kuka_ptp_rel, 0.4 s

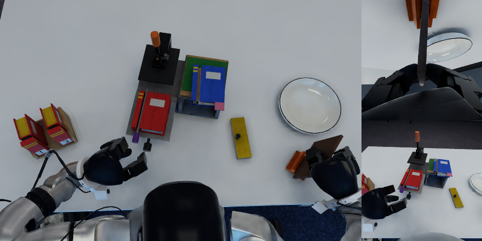R joints 53 -53 -63 -10 -75 -45 -45, 174 -367 125, 64 -37 -67, 61 78 15, 7, tips -11 78 126, -11 93 124, -49 43 59. L joints 2 101 -33 -37 60 1 72, 190 106 125, 59 -55 -59, -32 -83 45, 37, tips 9 58 127, 10 104 134, 46 40 57. Camera 1 0 849, 36 -1 -93, -2 -100 0

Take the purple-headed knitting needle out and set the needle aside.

R: PTP_REL {A1 -1.17, A2 1.19, A3 2.65, A4 0.09, A5 -2.65, A6 1.52, A7 -1.33}
R: GRIP(0.0)
L: PTP_REL {A1 -22.84, A2 -5.02, A3 4.75, A4 15.98, A5 -10.31, A6 -42.09, A7 -12.28}
L: GRIP(35.5)
